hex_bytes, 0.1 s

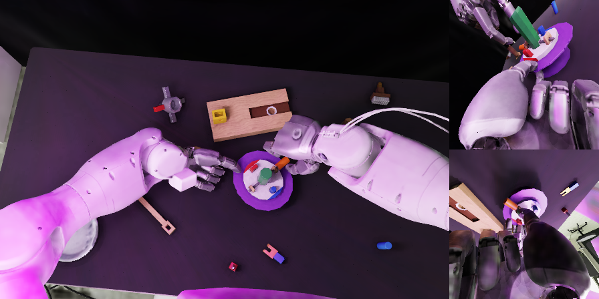R 132 842 199, 0 100 -4, 64 -3 -76, 24, tips -46 -78 198, -42 -110 198, -24 -78 97, -4 -79 90, 16 -86 80. L 38 903 191, 97 3 -26, -4 100 -5, 1, tips -37 94 188, -38 103 188, -24 82 99, -5 83 92, 16 87 82. Camera 953, 0 97 26, 100 0 0

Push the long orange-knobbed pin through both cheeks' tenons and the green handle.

7FE80180A800800800B85800800800800800800800800800800800800800800800800800800800800800FFF800800800800800800800800800800800800800800800
